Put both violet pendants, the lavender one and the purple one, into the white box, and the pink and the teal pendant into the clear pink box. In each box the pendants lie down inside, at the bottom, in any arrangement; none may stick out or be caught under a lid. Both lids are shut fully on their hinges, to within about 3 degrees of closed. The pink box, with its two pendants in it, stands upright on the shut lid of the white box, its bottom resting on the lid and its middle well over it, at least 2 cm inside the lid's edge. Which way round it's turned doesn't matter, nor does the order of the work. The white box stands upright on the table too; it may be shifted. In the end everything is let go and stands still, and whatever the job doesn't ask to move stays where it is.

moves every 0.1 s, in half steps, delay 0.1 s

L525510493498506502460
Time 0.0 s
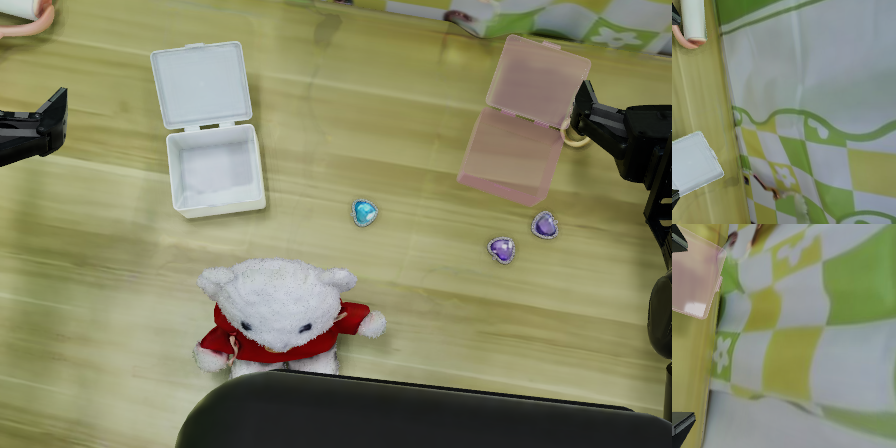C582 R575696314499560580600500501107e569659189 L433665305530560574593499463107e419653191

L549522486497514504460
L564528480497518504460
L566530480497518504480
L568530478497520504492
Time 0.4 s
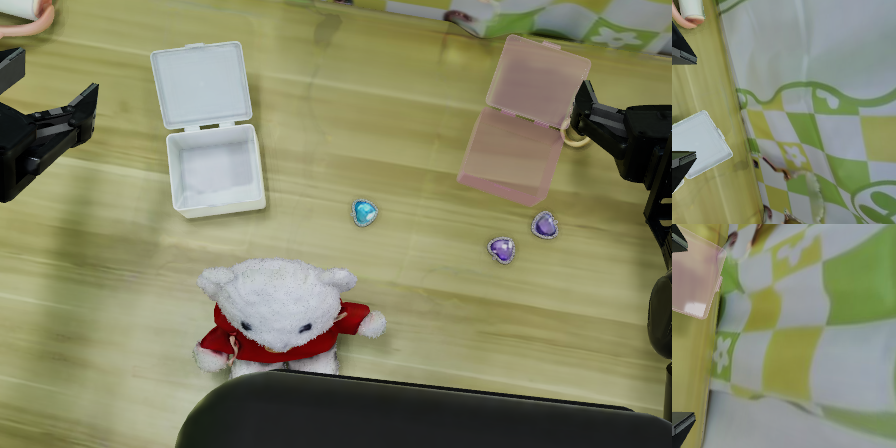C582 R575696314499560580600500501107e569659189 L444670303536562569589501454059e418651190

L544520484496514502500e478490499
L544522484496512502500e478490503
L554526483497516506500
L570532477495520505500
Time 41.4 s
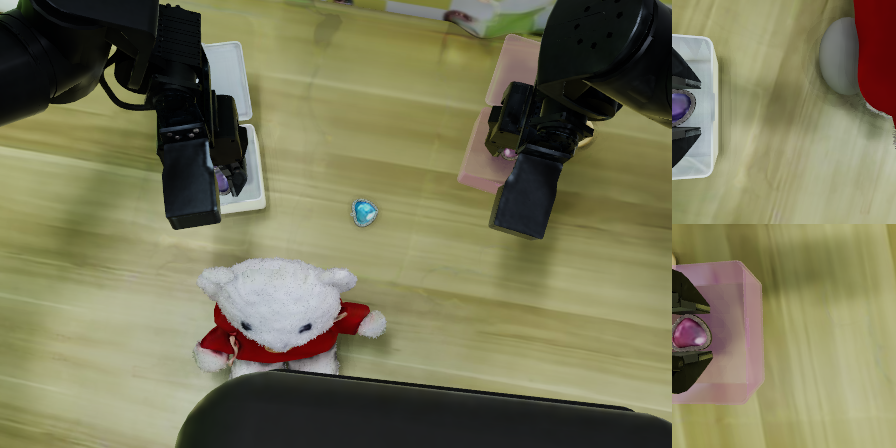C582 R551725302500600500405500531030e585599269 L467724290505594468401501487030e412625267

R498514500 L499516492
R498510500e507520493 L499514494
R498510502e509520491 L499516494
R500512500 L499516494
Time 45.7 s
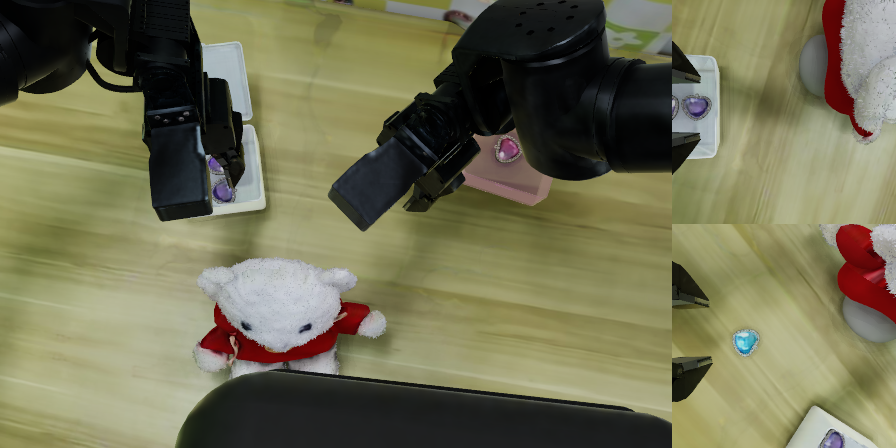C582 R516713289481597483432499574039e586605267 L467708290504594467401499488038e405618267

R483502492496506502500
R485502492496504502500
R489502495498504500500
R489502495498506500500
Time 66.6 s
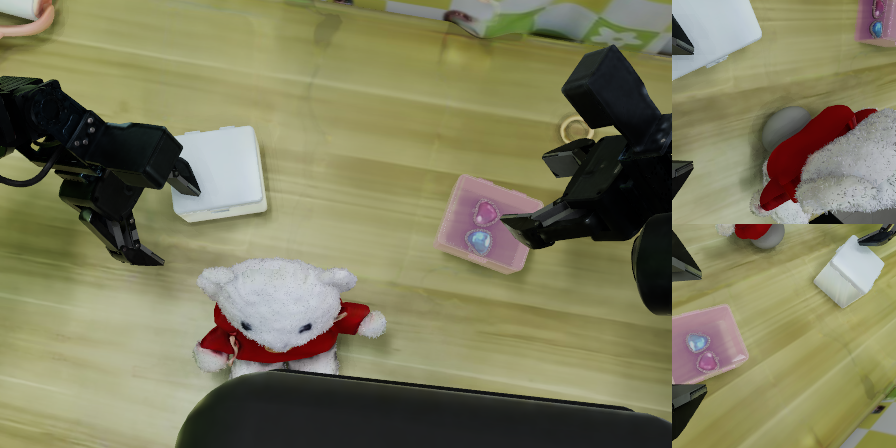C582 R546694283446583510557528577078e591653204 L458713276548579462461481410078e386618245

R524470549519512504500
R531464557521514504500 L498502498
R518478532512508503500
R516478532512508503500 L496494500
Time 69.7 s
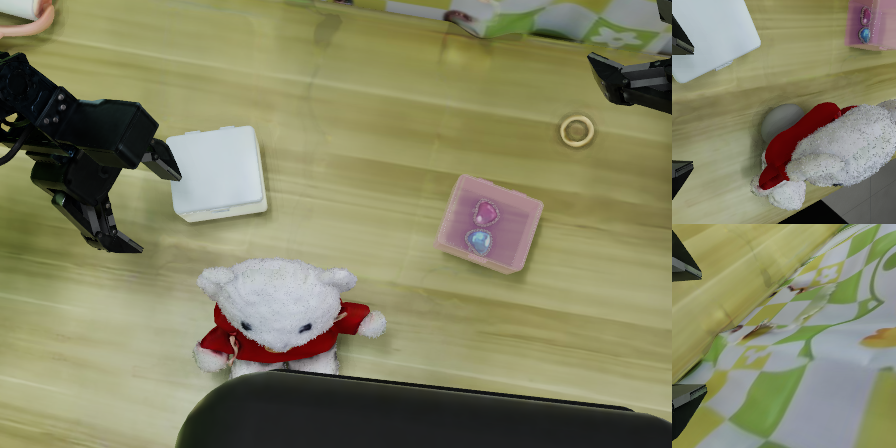C582 R564674316450566556575501566078e585655208 L456703279548579462462480410087e384614245

L562506533506500501519
L565506534506500501505
L567506534506500501500
L566506530506500501500
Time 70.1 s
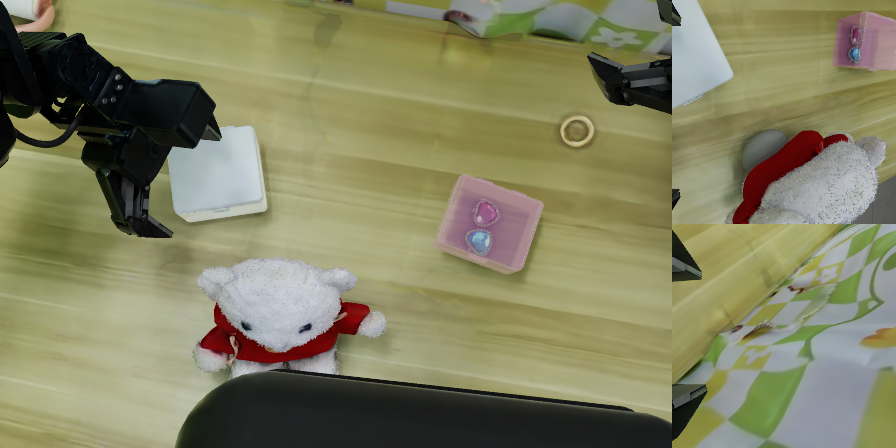C582 R564674316450566556575501566078e585655208 L469705286547581465463483409106e390619250

L568508526506498501500
L567508524506498501500
L571508518506500501500
L572510515506500503500e549536520
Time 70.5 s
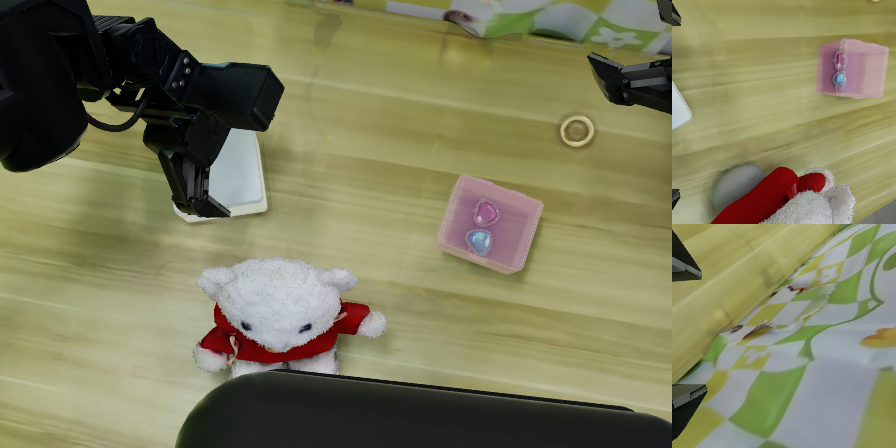C582 R564674316450566556575501566078e585655208 L483706291547583470464486408106e399625256

L572510511e553538518
L575510505504498500500
L573512503506498501500
L572510499506500503500
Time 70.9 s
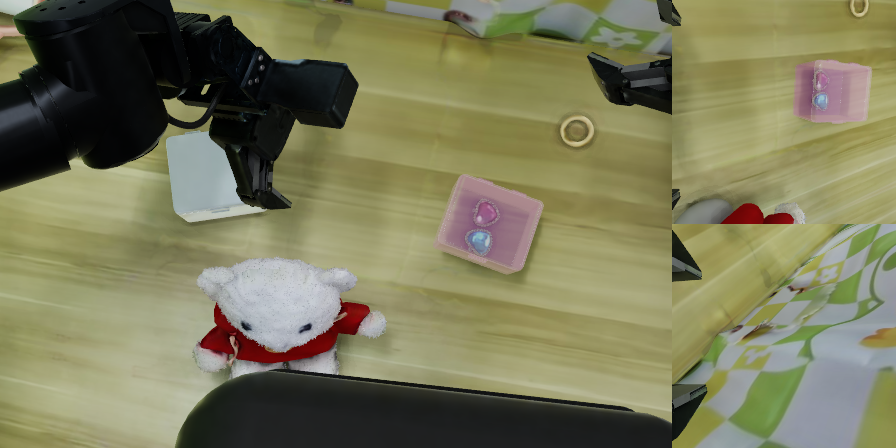C582 R564674316450566556575501566078e585655208 L497708293546585474466490407106e409631260

L572510493506500503500
L573510491506500501500
L573510487504500501500
L570510483504498503500
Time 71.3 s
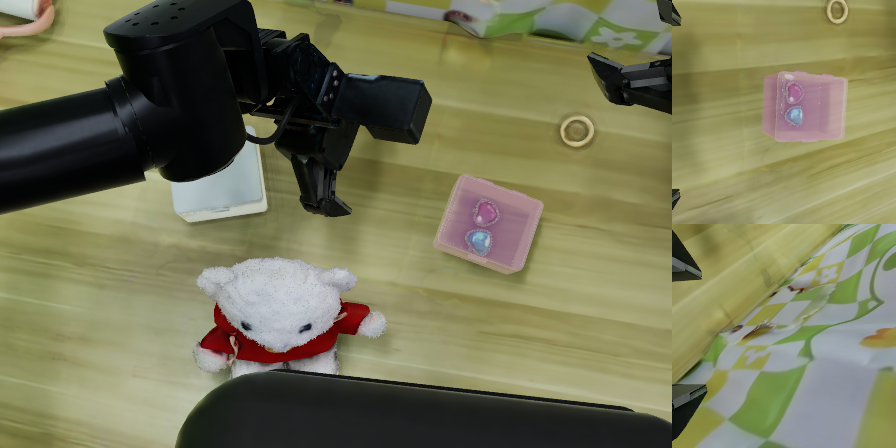C582 R564674316450566556575501566078e585655208 L512709292544587478466493406106e420635263

L570510479506500503500
L570510475506500503500
L565510472e555526491
L557508469504500501500e549524488
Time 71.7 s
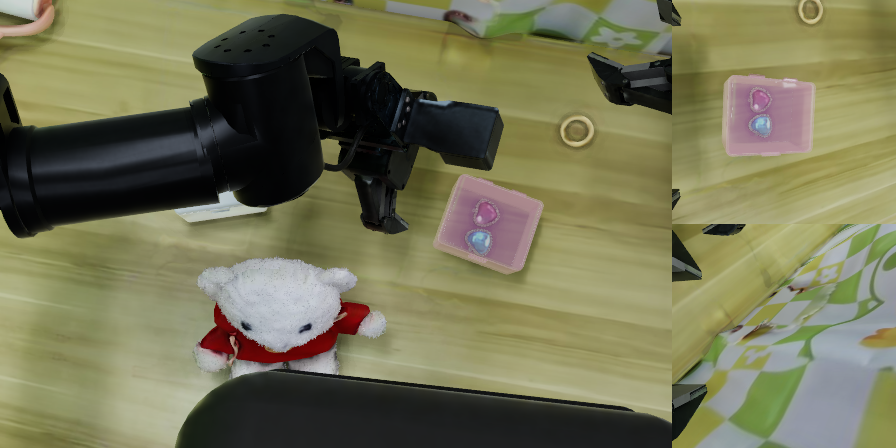C582 R564674316450566556575501566078e585655208 L526711288543589482467497406106e430639264

L547510470
L537508475502500502500
L524508483
L520506483502500502500
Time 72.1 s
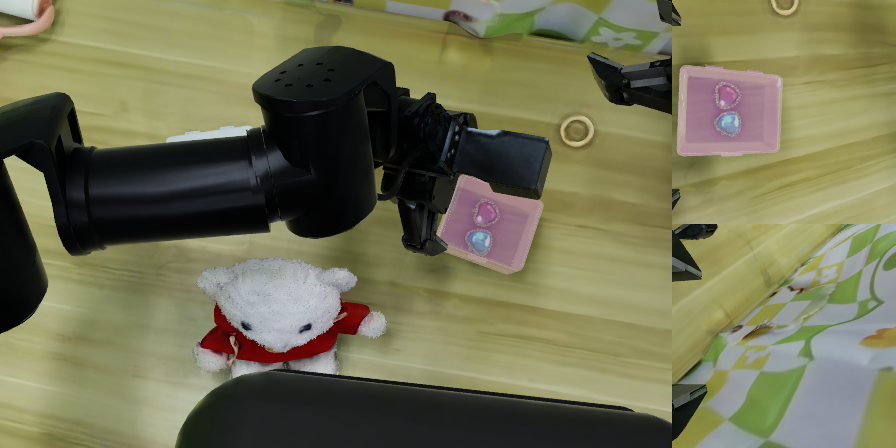C582 R564674316450566556575501566078e585655208 L534712283542589484468498405106e438642262

L517506488
L518504486
L513506490
L511506491
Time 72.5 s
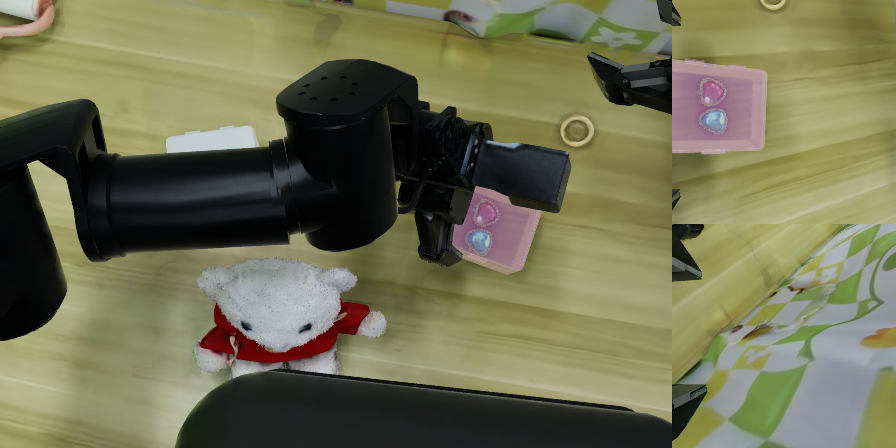C582 R564674316450566556575501566078e585655208 L537712282542589485468499405106e441642262

L509506491502500502500
L509504491
L511504489
L509504491
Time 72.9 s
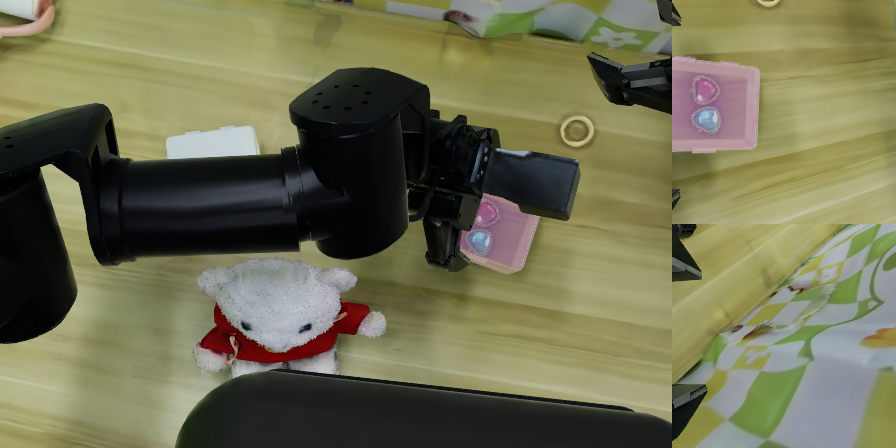C582 R564674316450566556575501566078e585655208 L539712280542590485468499405106e442643261

L503504496
L500504498
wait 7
L508522501502504500500
L514540500
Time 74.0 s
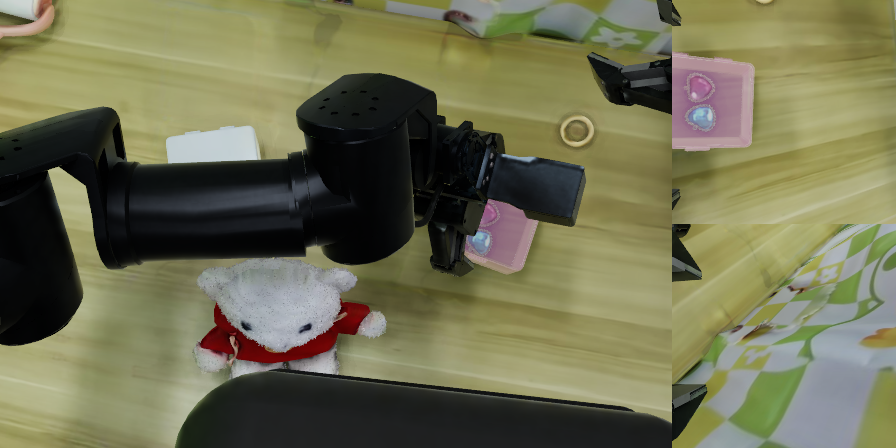C582 R564674316450566556575501566078e585655208 L540714280542590486467500406106e444643261

L508532497500504500500
L508524497
L510524499
L509524495498502500500
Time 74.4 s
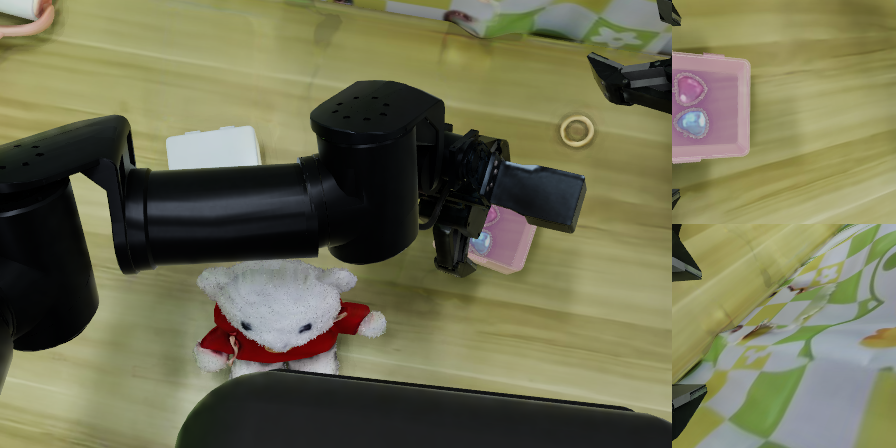C582 R564674316450566556575501566078e585655208 L542720280541590485466500406106e447644260

L508520497
L504512500
L504508498
L506508497
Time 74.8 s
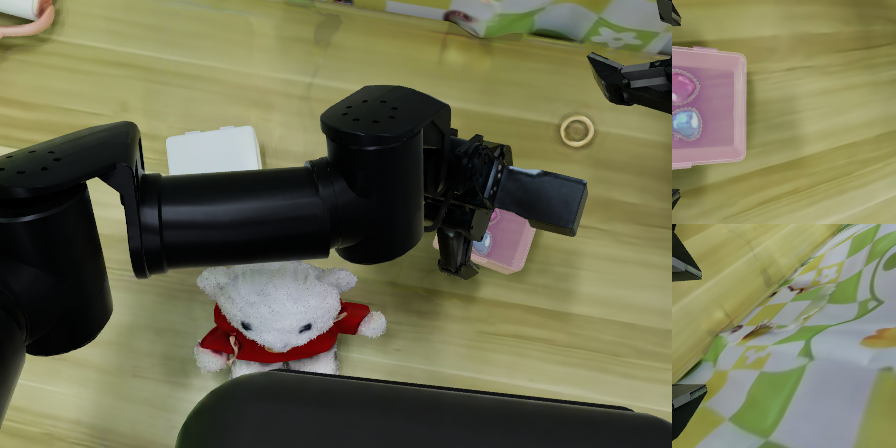C582 R564674316450566556575501566078e585655208 L543723280541590484465500406106e449645259

L508510497
L506510497
L506510497
L504510498
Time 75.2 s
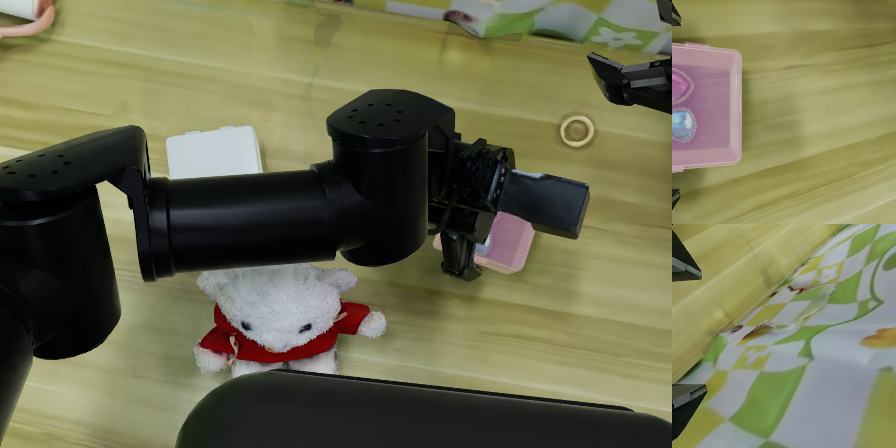C582 R564674316450566556575501566078e585655208 L544726279541590484465500406106e450645259

L502504498
Le501494508
Le501494508
L500498504
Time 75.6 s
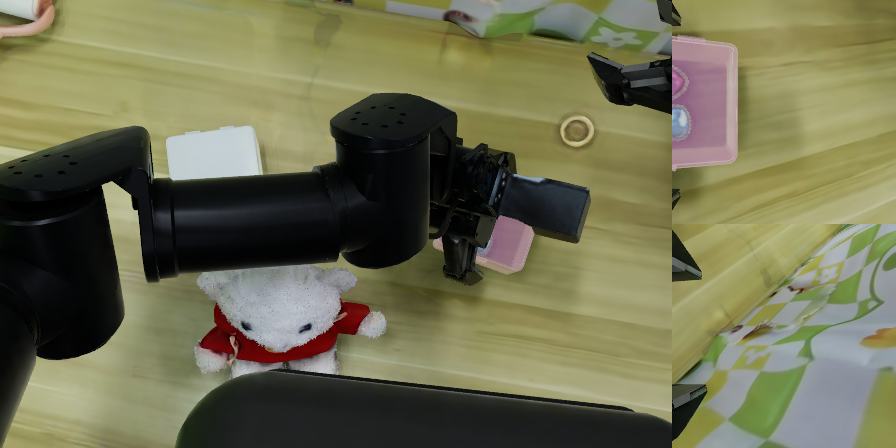C582 R564674316450566556575501566078e585655208 L545726279541590484465499406106e451645259

hold
hold
L500500500500500500470
L500500500500500500470
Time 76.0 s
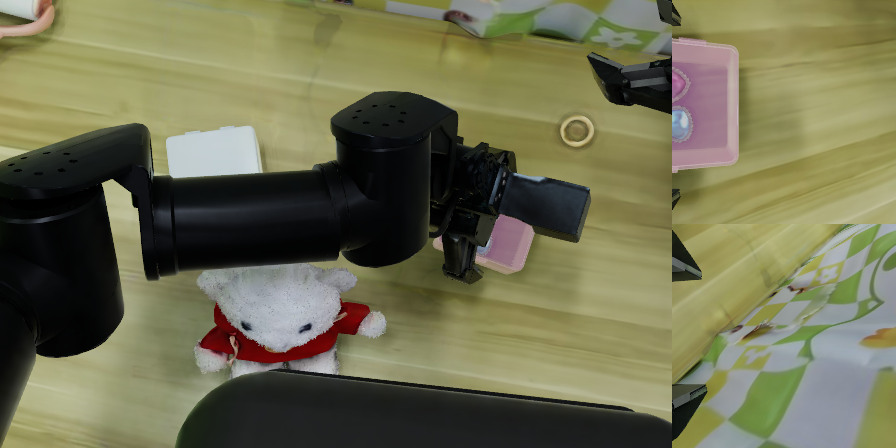C582 R564674316450566556575501566078e585655208 L545726279541590484465500406099e451645259

L500498500500500500478
L500500500500500500491
L500500500500500500491
L500500500500500500491
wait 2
L500474500
L500450500
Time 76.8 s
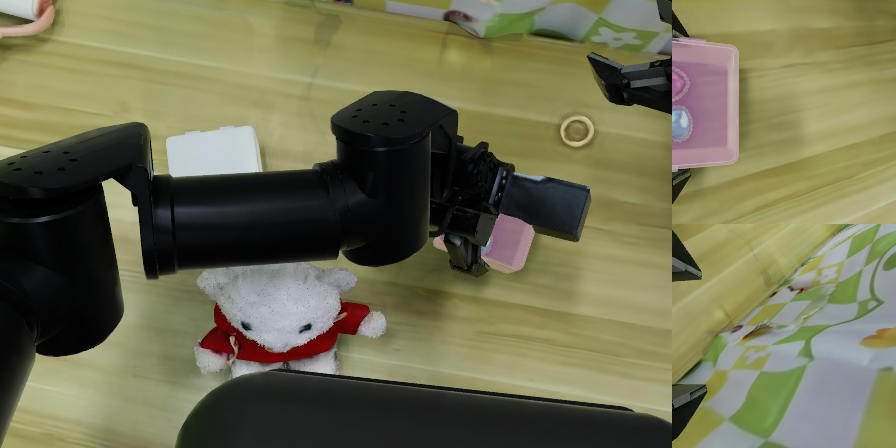C582 R564674316450566556575501566078e585655208 L544725279541590484465499406086e450644260

L483426506
L461414511
L446434517
L442454517
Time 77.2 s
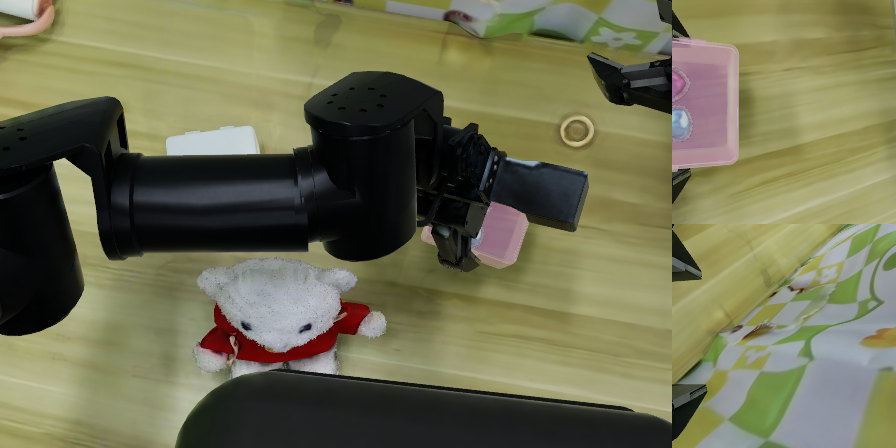C582 R564674316450566556575501566078e585655208 L537710280541590484465500407086e440641263

L435468516
L435472516
L433478516
L433482516
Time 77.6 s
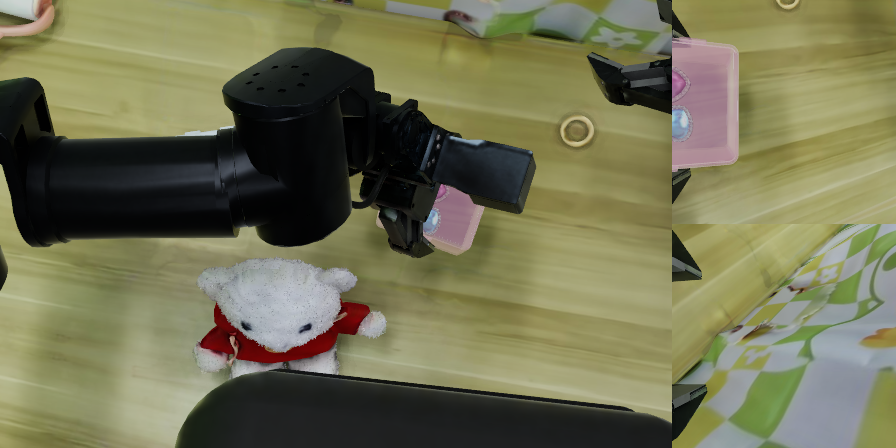C582 R564674316450566556575501566078e585655208 L523705282541590484465499406086e427637264

L433486516
L431492514
L429496515
L429498513
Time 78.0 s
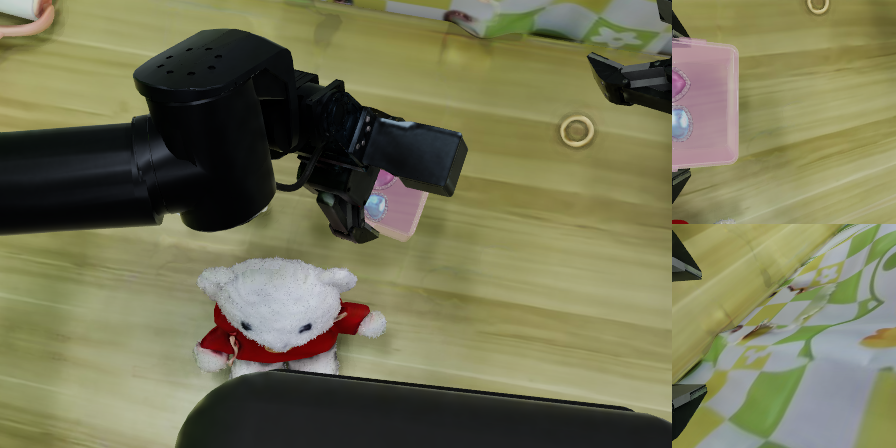C582 R564674316450566556575501566078e585655208 L509704286541590484465500406086e415633262

L429498513
L429500515
L429500515
L429498513
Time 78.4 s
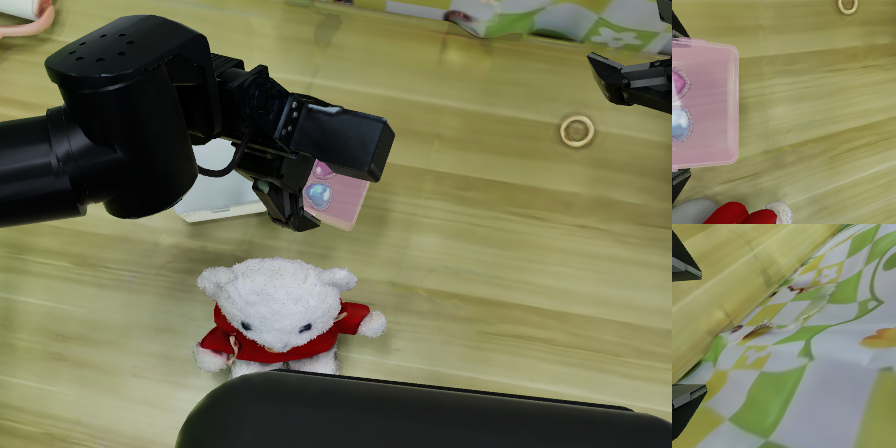C582 R564674316450566556575501566078e585655208 L495703288541590484465500407086e404628257

L429498513e456482469
L431498512e460484469
L437500512
L447500513
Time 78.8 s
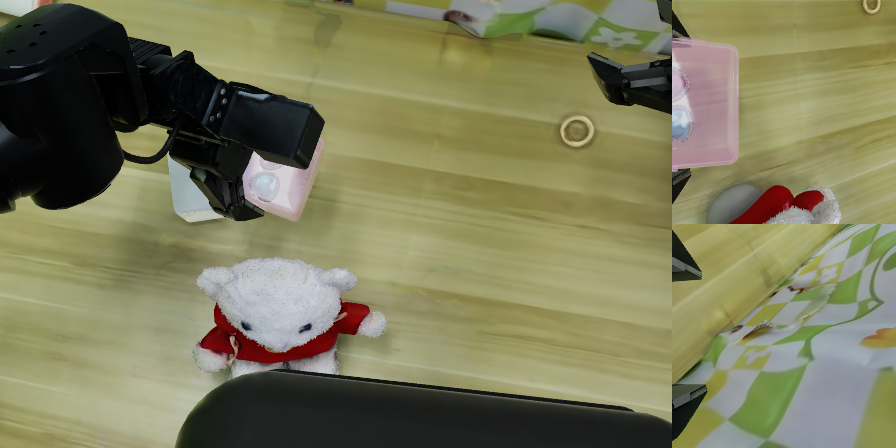C582 R564674316450566556575501566078e585655208 L481703291541590484464500407086e395624253

L459498509
L470500506
L476500505
L478500505
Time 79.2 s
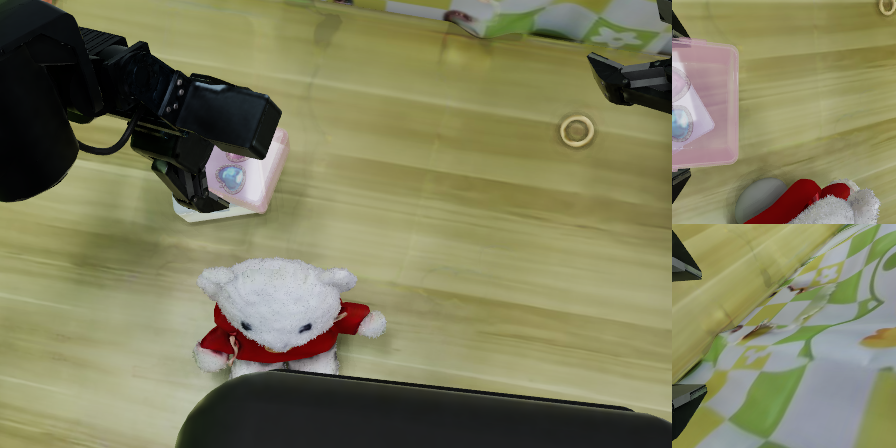C582 R564674316450566556575501566078e585655208 L475703292541590484465500406086e391621250

L480500504
L484500502
L486498502
L486498504
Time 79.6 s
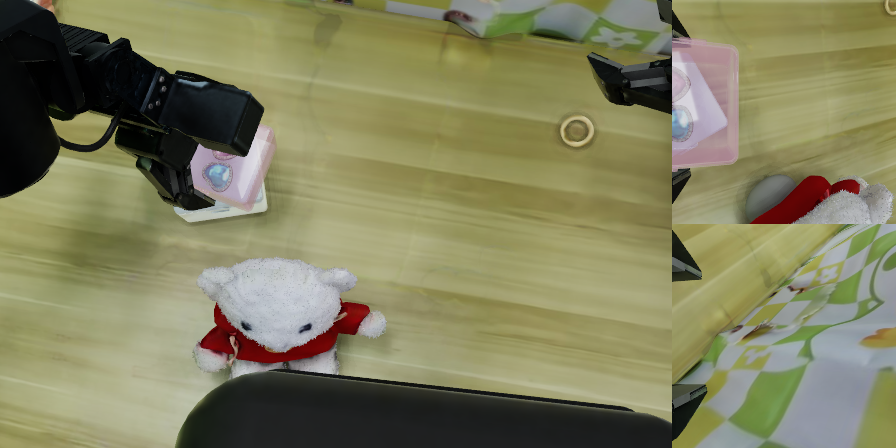C582 R564674316450566556575501566078e585655208 L471703293541590484465500406086e390620249

L486500504
L488500501
L490500501
L496500500
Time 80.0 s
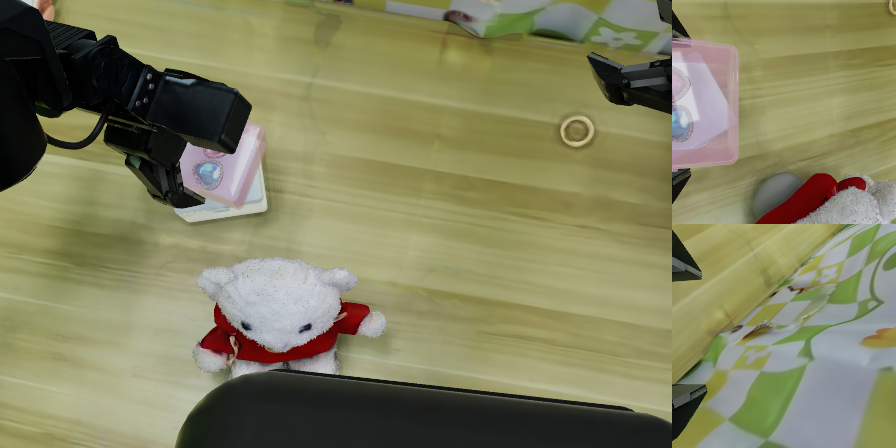C582 R564674316450566556575501566078e585655208 L469703293541590484465500406086e389619249

hold
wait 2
L500510500
L500518500
L500520500
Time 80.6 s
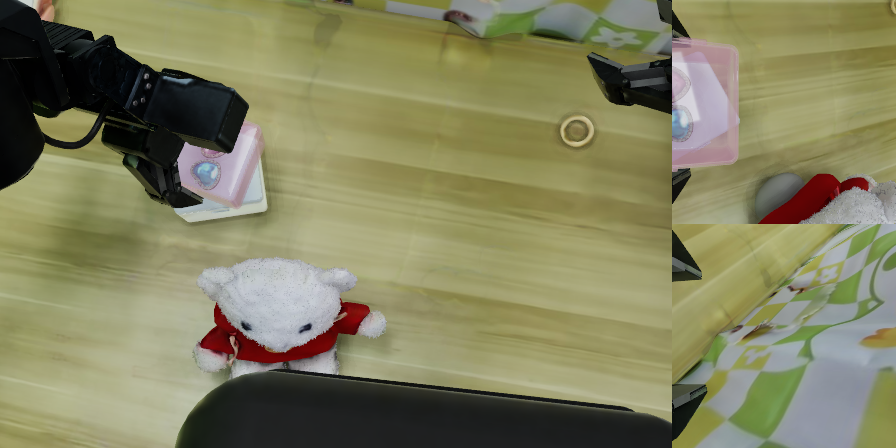C582 R564674316450566556575501566078e585655208 L469704294541590484465500406086e389619249

L500518498
L502512500
L502510498
L502512498
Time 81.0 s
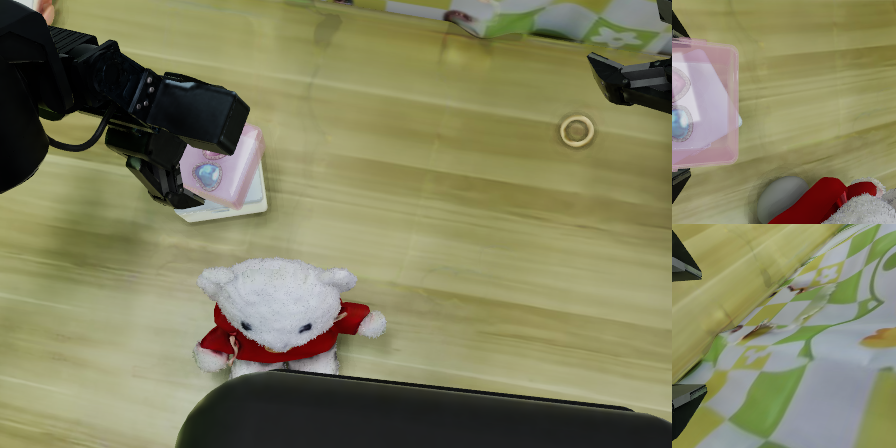C582 R564674316450566556575501566078e585655208 L469706294541590484465500406086e390620249

L500514498
L502514500
L502510500
L502504498
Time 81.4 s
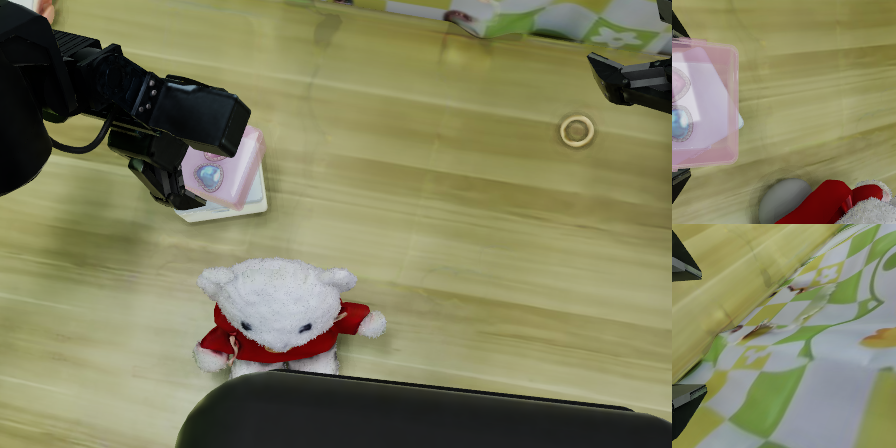C582 R564674316450566556575501566078e585655208 L469709294541590484465500406086e391621249

hold
hold
L500502498500502502521
L500502498500502502521
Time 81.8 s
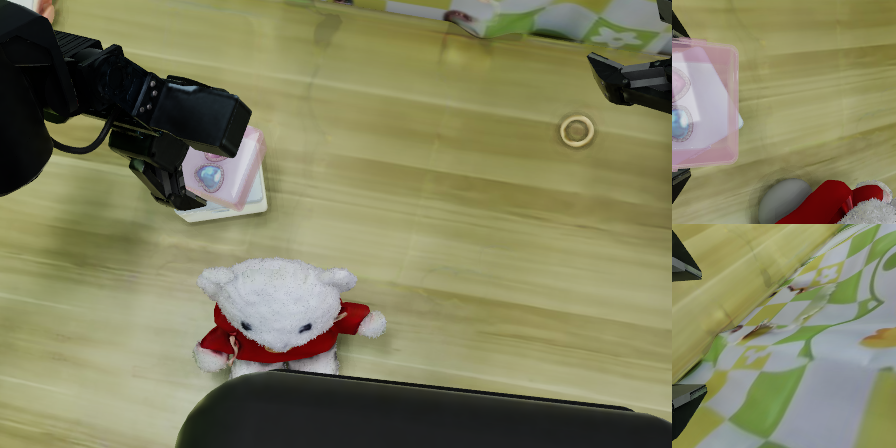C582 R564674316450566556575501566078e585655208 L469709293541590484465499406090e391621249

L502500500500500500516
hold
L491476505
L481456508
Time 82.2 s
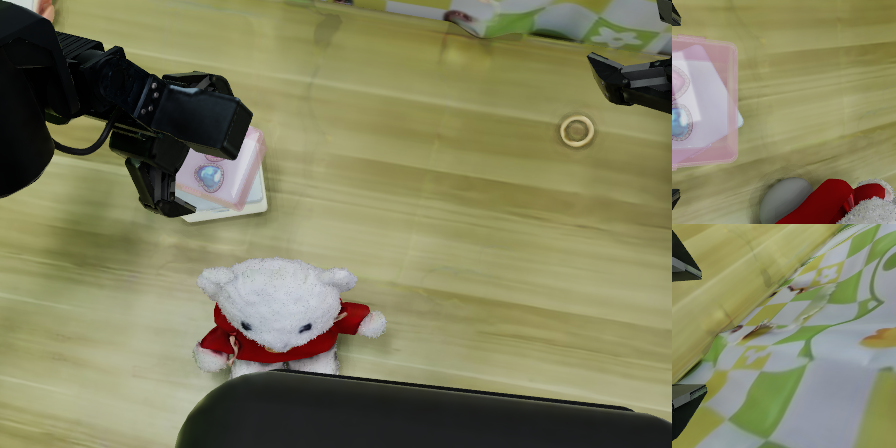C582 R564674316450566556575501566078e585655208 L469708293541590483464499407106e390620249

L470432516
L468418516
L472422518
L478432515
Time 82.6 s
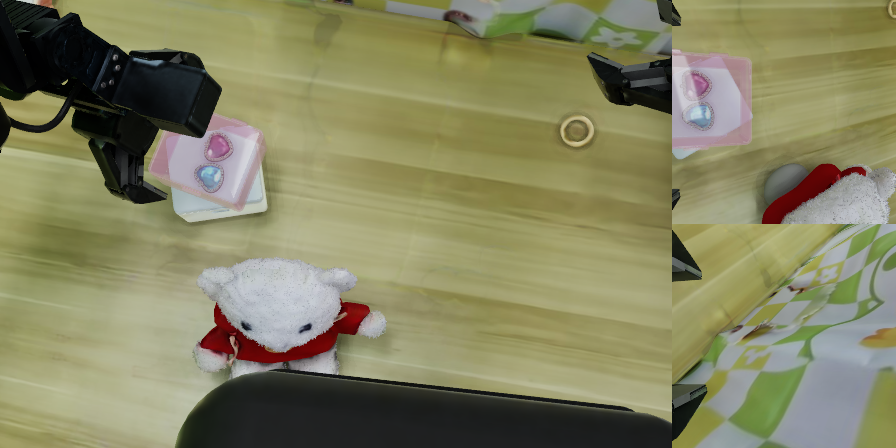C582 R564674316450566556575501566078e585655208 L463693295541590484464499407106e385614247

L489462507
L495486507
hold
hold
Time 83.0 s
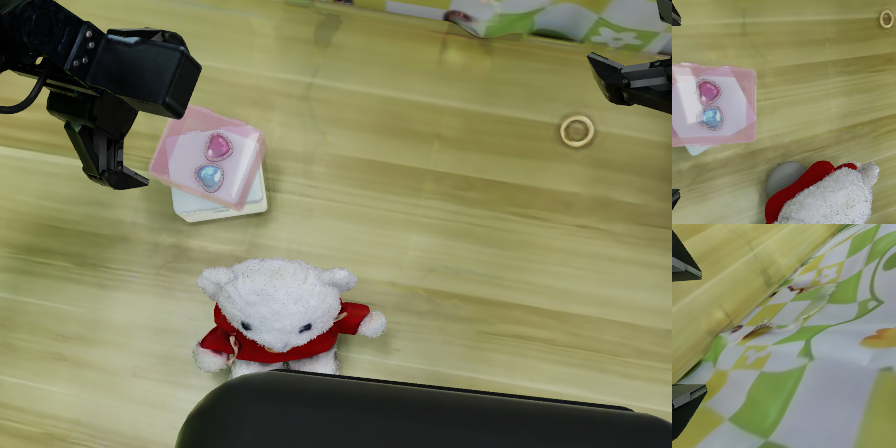C582 R564674316450566556575501566078e585655208 L461688296541590484465500406106e383610246

hold
hold
hold
hold
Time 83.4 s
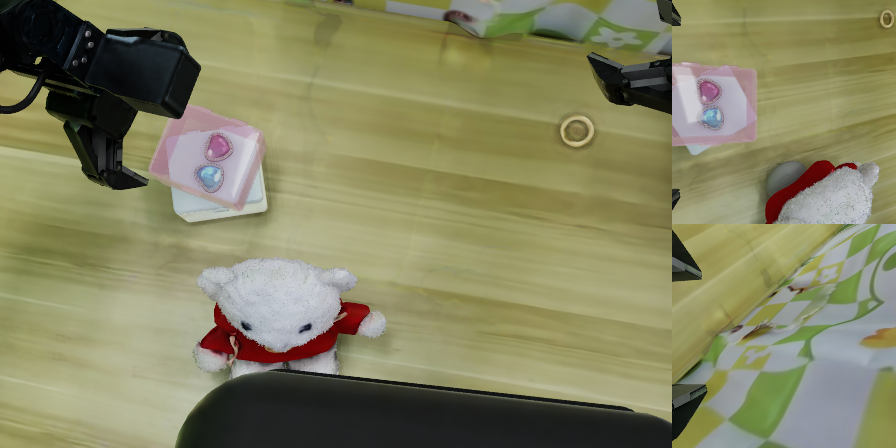C582 R564674316450566556575501566078e585655208 L461688296541590484465499406106e383610246

hold
hold
hold
hold
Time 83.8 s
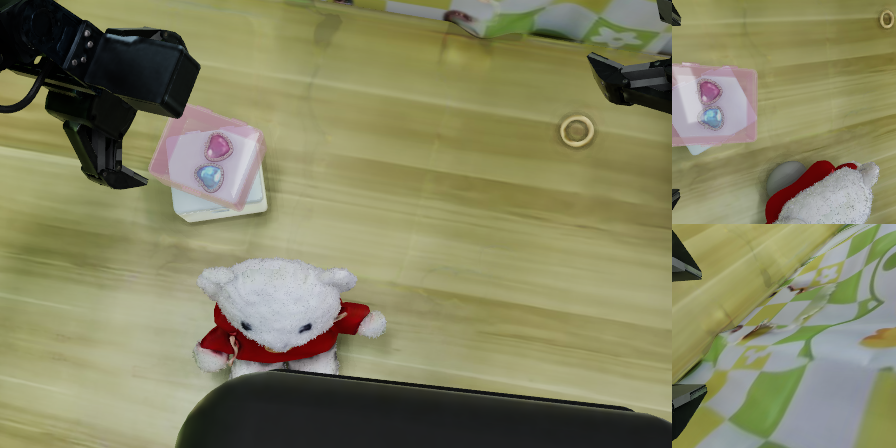C582 R564674316450566556575501566078e585655208 L461688296541590484465499406106e383610246

hold
hold
hold
hold
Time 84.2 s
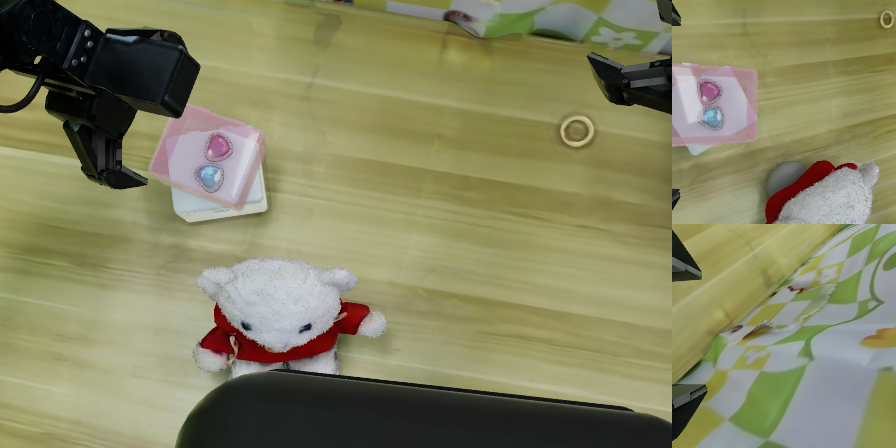C582 R564674316450566556575501566078e585655208 L461688296541590484465499406106e383610246

done
